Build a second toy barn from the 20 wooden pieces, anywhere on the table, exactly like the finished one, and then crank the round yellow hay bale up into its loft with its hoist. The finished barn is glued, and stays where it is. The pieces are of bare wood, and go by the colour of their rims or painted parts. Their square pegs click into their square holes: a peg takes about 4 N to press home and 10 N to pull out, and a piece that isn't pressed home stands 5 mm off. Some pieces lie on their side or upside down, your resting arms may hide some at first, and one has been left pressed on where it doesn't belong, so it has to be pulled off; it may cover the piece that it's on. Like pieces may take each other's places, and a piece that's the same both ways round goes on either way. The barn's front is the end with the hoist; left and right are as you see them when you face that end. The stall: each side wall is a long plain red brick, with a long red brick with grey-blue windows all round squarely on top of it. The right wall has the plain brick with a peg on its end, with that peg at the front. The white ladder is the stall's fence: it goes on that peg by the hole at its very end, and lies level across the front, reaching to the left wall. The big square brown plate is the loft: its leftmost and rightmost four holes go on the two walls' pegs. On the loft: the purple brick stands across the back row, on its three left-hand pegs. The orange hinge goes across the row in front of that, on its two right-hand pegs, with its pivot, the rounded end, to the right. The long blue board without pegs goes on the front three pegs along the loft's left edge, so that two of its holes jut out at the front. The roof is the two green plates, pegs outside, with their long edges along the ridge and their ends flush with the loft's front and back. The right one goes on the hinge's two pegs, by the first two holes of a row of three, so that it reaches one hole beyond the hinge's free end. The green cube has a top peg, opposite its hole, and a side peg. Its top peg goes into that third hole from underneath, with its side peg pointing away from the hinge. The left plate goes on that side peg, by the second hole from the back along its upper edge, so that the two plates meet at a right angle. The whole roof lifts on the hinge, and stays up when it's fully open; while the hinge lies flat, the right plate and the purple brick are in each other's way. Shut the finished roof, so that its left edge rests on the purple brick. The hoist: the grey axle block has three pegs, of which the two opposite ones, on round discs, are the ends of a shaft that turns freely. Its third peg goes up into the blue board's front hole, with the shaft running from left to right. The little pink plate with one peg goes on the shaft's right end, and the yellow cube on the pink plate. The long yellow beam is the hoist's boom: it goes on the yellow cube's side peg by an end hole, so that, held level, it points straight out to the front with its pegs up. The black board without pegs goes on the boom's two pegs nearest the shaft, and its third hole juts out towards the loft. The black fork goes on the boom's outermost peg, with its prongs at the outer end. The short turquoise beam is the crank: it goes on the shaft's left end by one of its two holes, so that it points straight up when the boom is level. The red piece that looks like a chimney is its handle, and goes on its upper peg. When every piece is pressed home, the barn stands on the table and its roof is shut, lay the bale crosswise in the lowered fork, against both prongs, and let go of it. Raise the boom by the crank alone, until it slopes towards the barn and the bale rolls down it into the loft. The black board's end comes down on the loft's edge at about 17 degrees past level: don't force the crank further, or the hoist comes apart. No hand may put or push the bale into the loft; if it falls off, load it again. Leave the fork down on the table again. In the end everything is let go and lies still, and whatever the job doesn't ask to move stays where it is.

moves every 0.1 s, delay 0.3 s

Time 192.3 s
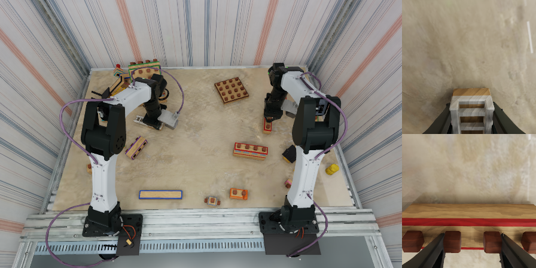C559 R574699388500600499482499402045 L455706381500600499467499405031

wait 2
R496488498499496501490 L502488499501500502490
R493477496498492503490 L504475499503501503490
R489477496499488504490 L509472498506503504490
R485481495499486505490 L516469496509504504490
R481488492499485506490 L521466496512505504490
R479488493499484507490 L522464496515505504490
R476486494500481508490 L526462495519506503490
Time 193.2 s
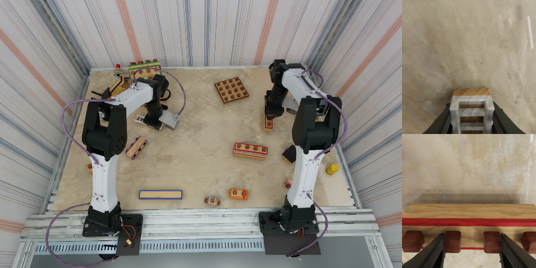C559 R573696389500600500491500400045 L457706380496600501464499407031

R474485493500479509490 L530461494522506503490
R476485493501482509490 L526464496520504502490
R475483493501481509490 L528462496522504500490
R474482492502480510490 L527462494523504500490
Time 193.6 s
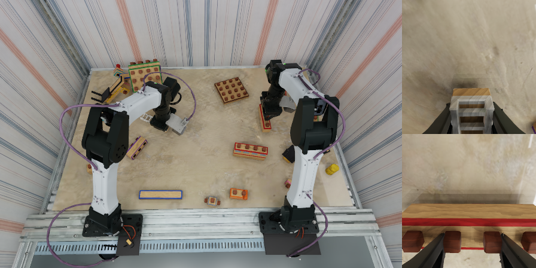C559 R568696388497600499507499400045 L465701375491599511453505412031

R476482493502482509490 L521464494521503499490
R475480492502481510490 L525461493522504498490
R474479491503480510490 L526459491524504496490
R476479491503482510490 L522463492522502496490
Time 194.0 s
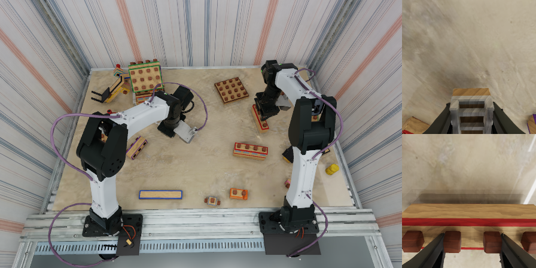C559 R563696387493600498525500403045 L473696368488596525443514419031

R475477490503481510490 L523460488523503494490
R474476489503480510490 L524459488524503492490
R477475490503482510490 L520462489522502492490
R475474489504481510490 L521459486523502490490
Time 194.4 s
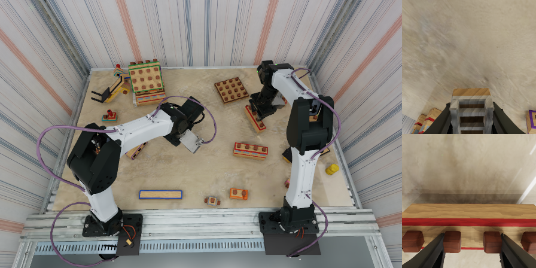C559 R558696387488599497542502409045 L481691362491591540436525428031

R474473489505480511490 L521458485524502489490
R476472490505482510490 L517461487521501489490
R475471488505481511490 L518459484522501487490
R474471487505480512490 L517458481523501484490
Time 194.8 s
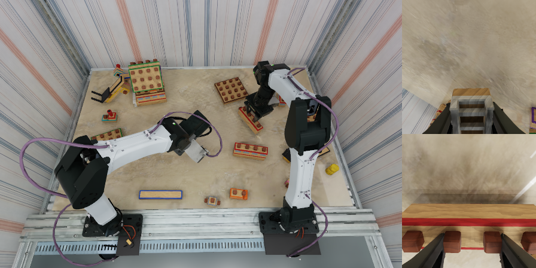C559 R553695385484599495558505418045 L486686353496584554430536438031

R477472488505482511490 L512462484521500485490
R475471487505481512490 L513460480520501483490
R474471485505479512490 L512459479521501480490
R477472486505482511490 L508463483518500482490
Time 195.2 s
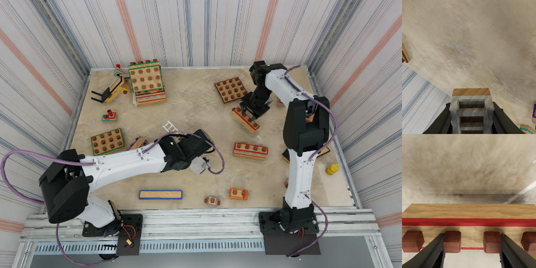C559 R548694384480598495569510429045 L490682345504576564427546449031

R474471485506480512490 L508465482516501481490
R473470484506478513490 L508465483515501480490
R470471482507475514490 L506472490512500482490
R469472481507474515490 L508476497509500484490
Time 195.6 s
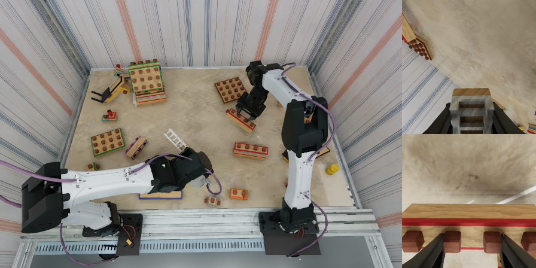C559 R543692382476597494580516443045 L492677335515567573427557463031

R468472480508473515490 L508480509507497486490
R469473481508473516490 L505484513505496488490
R469473481509473516490 L504483512505496489490
R469474482510473517490 L504482511505496490490
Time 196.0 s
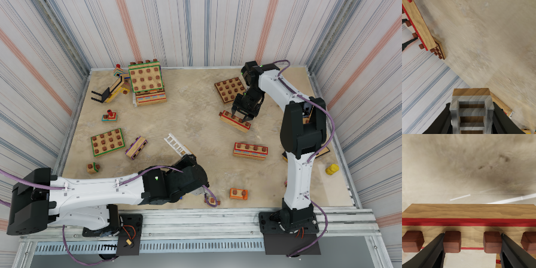C559 R536690379470595492591525466045 L493676330523560576429564471031

R469474482510473517490 L504483508504497491490
R468473484511473518490 L504483507504497492490
R468473485512474519490 L503483507504497492490
R468473484513474519490 L503483507504497492490
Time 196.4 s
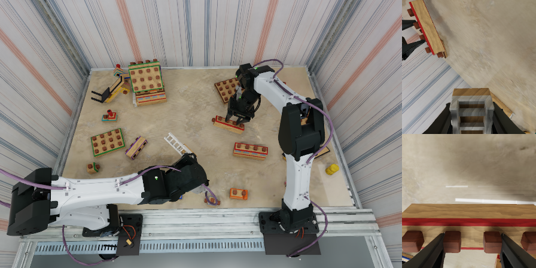C559 R530690374465593487594534492045 L493676332524559577431566470031

R468473485513474520490 L503484507504497493490
R467472486514474521490 L502486505503498494490
R467472487515474521490 L502489503502499495490
R468472485514474521490 L501491502501499496490
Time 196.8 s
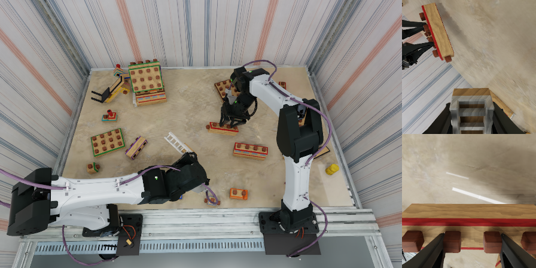C559 R524690369461590483589542517045 L494675333524557578433568471031

R468471485515474522490 L501495501
R468471485515475523490
R469471484515475523490
R469470484515475523490
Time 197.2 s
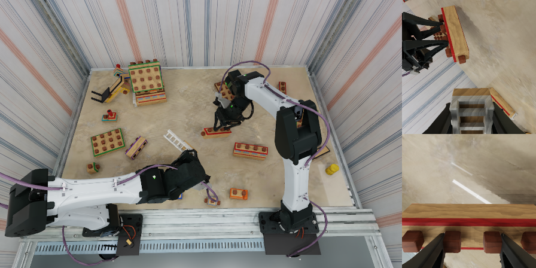C559 R517689365456587479577549541045 L494672333525555580436572471031

R470469484514476523490
R473469485513478523490
R476470487511482521490
R479471488510486519490
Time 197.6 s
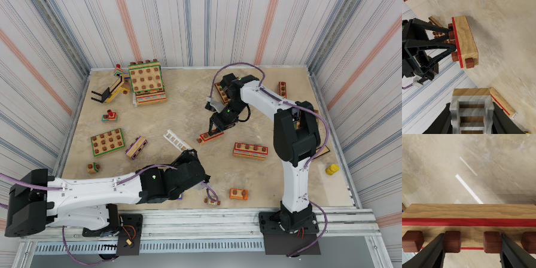C559 R512689361451584475558552562045 L494672334525555580436572471031

R480471489509488518490
R481470489508489518490
R482470491507491517490
R483471491506492516490
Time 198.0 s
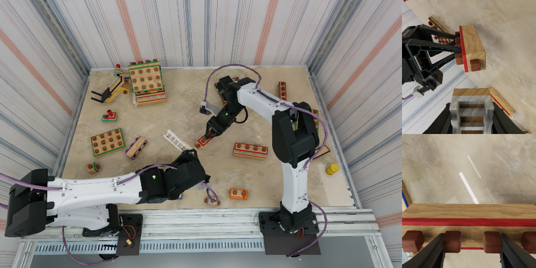C559 R509689358448581473544553573045 L494672334525555580436572471031

R483472490506492515490
R484472491505494514490
R486472492504495513490
R487472495504497513490
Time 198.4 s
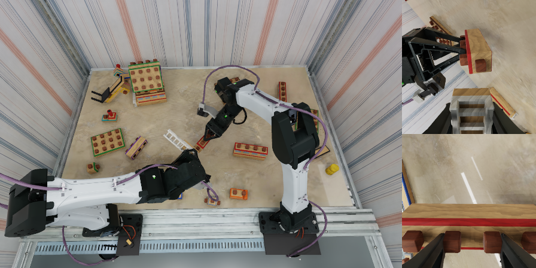C559 R507688356447580471536552578045 L494672334526554580437572471031

R488472496503498512490
R488472496503499512490
R489472496503499512490
R489474496502499511490
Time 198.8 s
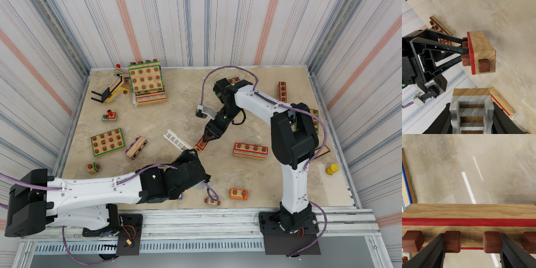C559 R506688355447579471533551579045 L494672334526554580437572471031

R491482497501499509490
R494492498499499505490
R497499499
hold
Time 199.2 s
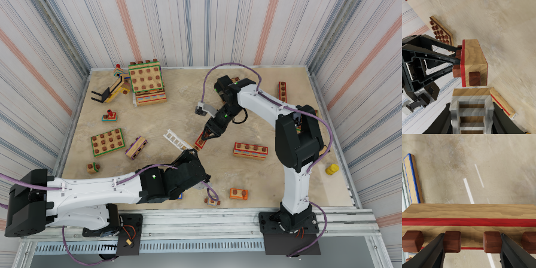C559 R504681355440576473528551581045 L494672334526554580437572471031

R500502500
R500503501
R500503501
R500503501
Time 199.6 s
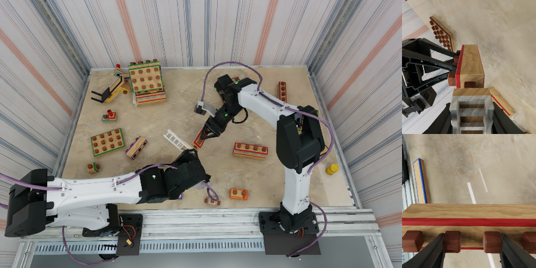C559 R503680354439574472526553581045 L494672334526554580437572471031

R500503501
R500503501
R500503501
R500502501
R500502501
R500502501
R500502501
R500502501
R500502501
R500502501
R500502502
R500502501 L502500501
R500501501 L503500503500501501490
L503502505
L502505506
L503504504
L504503501
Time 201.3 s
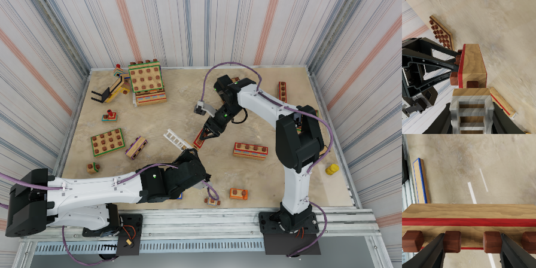C559 R503681354439574471526553581045 L494672335524555580437572470031

L506501499
L506501499
L506501499
L506501499
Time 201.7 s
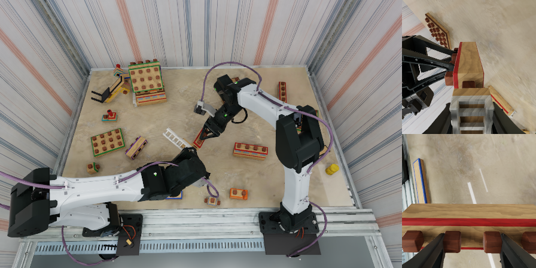C559 R503681354439574471526553581045 L493673336523555580436571469031

L504501499
L503502499
L501503499
L499503499
L498504499
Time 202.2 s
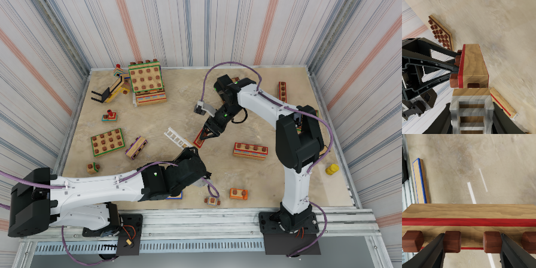C559 R503681354439574472526553581045 L495672336526554580437572471031

L497504499
L497504499
L498503499
hold
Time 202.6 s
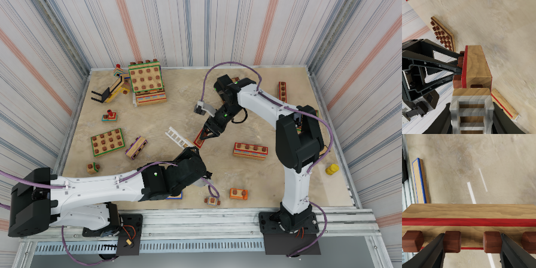C559 R503681354439574472526553581045 L495672336526554580437572472031

hold
hold
L500501500
L500502501
L500502501
L500502501
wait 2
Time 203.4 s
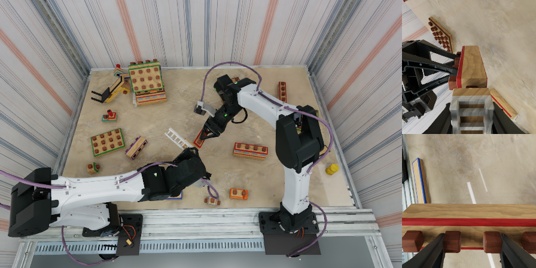C559 R503681354439574472526553581045 L495673336526555580436571471031

hold
hold
L501500502
L501500502
L501501503
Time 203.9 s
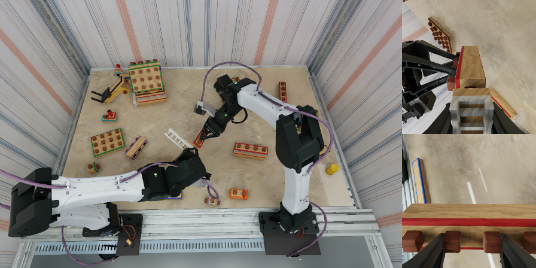C559 R503681354439574472526553581045 L495673336526555580436572471031

L501501503
L501501503
L500501503
L500501503
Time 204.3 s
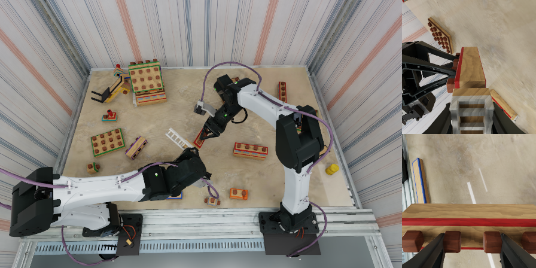C559 R503681354439574472526553581045 L495674336526555580436571471031

L500501502
hold
hold
hold
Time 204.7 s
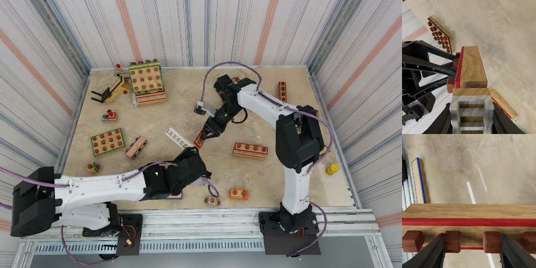C559 R503681354439574472526552581045 L495674337526555580436572471031

R498497495498499502490 L500502501
R496494490496498503490 L499504503500499501490
R493489483493498504490 L498506504
R491485477490497506490 L498507504499499502490
R490480471487497508490 L497509505499498503490
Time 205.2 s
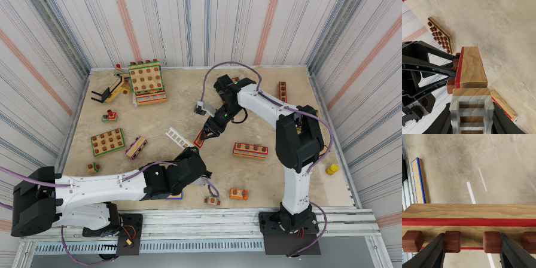C559 R503681354439574472526552581045 L495674337525555580436572471031

R487475464484496509490 L496511506498498503490
R485468456480495511490 L494513507498498504490
R483462449476495514490 L493515508498498505490
R482461449478494514490 L493514508496499504490
